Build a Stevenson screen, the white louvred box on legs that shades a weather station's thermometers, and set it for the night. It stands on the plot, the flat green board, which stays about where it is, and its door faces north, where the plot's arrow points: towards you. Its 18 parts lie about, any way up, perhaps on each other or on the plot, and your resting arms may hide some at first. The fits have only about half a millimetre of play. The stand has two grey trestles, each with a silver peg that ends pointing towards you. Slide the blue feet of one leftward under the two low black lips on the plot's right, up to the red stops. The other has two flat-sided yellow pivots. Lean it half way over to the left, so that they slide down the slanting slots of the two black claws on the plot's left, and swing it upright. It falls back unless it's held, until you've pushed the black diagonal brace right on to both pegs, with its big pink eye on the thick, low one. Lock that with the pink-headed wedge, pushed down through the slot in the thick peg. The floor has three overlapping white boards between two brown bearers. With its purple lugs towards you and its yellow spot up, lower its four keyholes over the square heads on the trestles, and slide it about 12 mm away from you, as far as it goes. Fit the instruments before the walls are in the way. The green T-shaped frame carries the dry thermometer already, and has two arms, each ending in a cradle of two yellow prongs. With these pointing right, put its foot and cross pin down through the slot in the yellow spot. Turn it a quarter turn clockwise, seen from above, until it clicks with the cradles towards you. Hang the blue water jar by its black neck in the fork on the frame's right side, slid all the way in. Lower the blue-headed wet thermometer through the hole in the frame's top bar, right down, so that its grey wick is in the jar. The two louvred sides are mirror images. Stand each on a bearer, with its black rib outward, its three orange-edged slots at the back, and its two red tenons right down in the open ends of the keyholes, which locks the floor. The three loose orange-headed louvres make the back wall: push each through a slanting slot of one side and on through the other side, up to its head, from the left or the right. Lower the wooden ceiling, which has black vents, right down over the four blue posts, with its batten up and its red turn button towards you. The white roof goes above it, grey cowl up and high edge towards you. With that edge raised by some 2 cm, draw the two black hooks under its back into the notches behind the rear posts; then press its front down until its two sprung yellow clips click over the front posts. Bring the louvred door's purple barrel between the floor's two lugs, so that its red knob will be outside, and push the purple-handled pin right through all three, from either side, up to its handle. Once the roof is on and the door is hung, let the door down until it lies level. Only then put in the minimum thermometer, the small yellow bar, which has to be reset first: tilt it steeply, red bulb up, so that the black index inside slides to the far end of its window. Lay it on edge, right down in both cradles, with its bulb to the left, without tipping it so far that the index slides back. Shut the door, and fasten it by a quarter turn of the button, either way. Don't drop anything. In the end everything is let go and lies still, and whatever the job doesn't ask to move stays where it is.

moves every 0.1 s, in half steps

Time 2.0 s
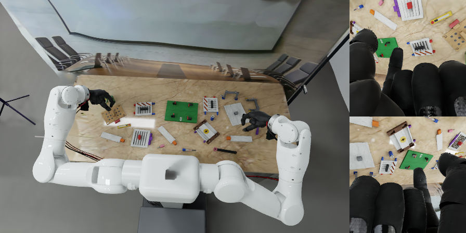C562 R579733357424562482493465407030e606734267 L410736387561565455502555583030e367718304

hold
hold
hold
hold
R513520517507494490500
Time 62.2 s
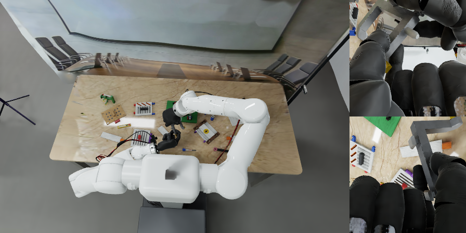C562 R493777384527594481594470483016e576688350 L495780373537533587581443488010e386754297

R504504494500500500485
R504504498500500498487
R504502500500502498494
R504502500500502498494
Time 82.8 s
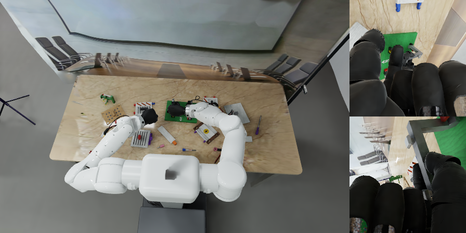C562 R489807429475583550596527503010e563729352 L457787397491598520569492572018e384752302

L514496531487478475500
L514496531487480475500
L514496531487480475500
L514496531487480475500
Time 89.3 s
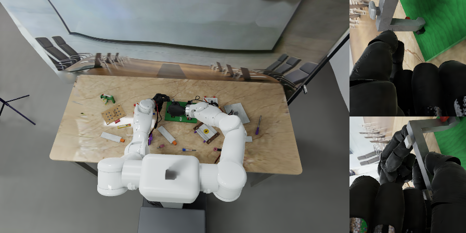C562 R489807429475583550596527503010e563729352 L486805447597502522484576563000e446761333

L516496501
L514498499
L508500500
L506500502
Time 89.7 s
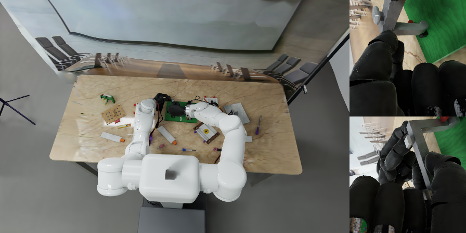C562 R489807429475583550596527503010e563729352 L487805447597502522484576563000e447761333

L508500500
L508500500
L506502500
L506502500
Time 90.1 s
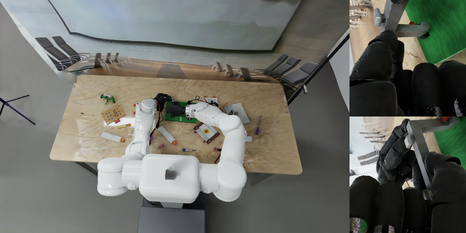C562 R489807429475583550596527503010e563729352 L488805447597502522484576563000e447761333

L508500498
L508500498
L510500499
L500500500
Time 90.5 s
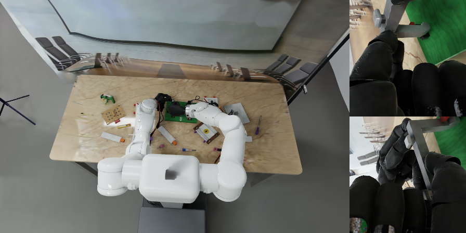C562 R489807429475583550596527503010e563729352 L489805447597502523483576563000e448761333

hold
hold
hold
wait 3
R502496502500500500514
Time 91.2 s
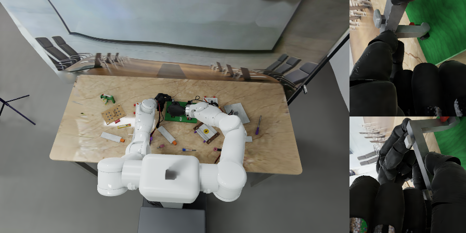C562 R489807429475583550596527503010e563729352 L489805447597502522484576563000e448761333

R502492504500500500506
R504490506500500500513
R502484508500500502510
R500486506502500502505
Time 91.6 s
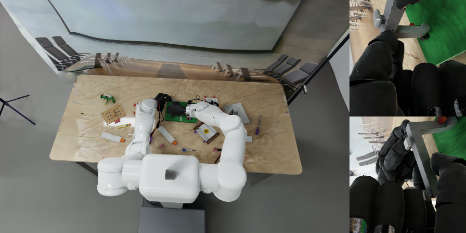C562 R490807429476583549596527502019e564728352 L489805447598503522484576563000e448761333

R498488506
R498490504
R498490504
R498490504
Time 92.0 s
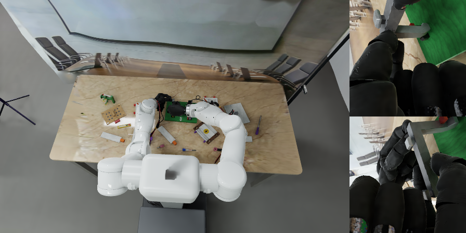C562 R489807429476583550596527502020e564728352 L489805447598502522484576563000e448761333

R500492506
R500492506
R498492504
R496492502
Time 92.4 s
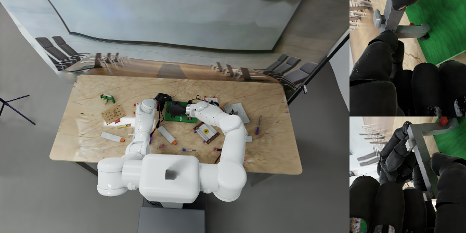C562 R490807430476583550596527502020e564728352 L489805447598502522484576563000e448761333

R496492502
R496492502
R498492502
R498492504
R500496504
R500496502
R500496502
R500496502
R500496504
R500496504
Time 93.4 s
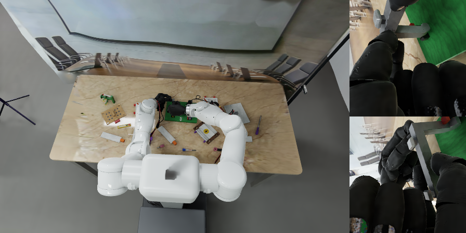C562 R490806430475583550596527502020e565727352 L489805447598502522484576563000e448761333

R500496502
R500496502
R500496502
R500496502
R500496502
R500496502
R509468485500502500500
R518438469
R534448456494510508500
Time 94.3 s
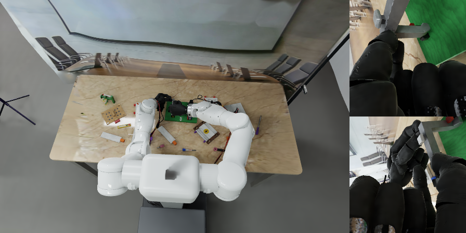C562 R493799426476583551596528499020e572722350 L489805447598502522484576563000e448761333

R543474450489518515500
R530494464491514511500
R530496468493516510500
R544498460489522515500
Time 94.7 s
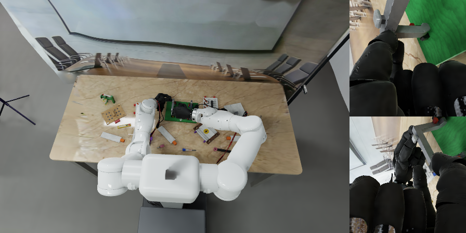C562 R499797419475584549593535488020e582719346 L489805447598502522484576563000e448761333

R540502466491518513500
R538506462491518513500
R546504453487524517500
R540506462489520513500
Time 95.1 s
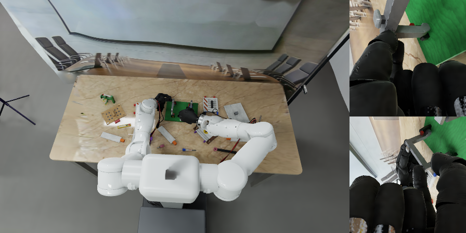C562 R509797412474585547586543470020e592719338 L489805447598502522484576563000e448761333

R536506462489518513500
R546504455487524517500
R540506464491520511500
R536504462491518511500
